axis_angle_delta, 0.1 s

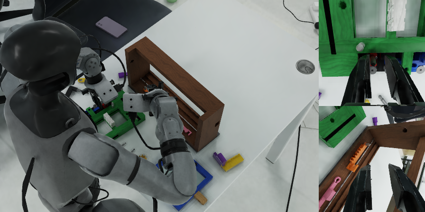R 279 -14 144, 38 68 -63, 45 46 77, 24. L 199 112 33, -6 -29 -95, -99 16 1, 20. Camera -168 -475 1054, 40 38 -84, 69 -72 0

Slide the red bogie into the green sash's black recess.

right position: 0.0 0.0 0.0; rotation: 0.36 -0.90 -0.23 0.1; gripper: 2.4
left position: 0.4 0.3 0.6; rotation: 0.26 -0.92 0.28 1.5; gripper: 2.0
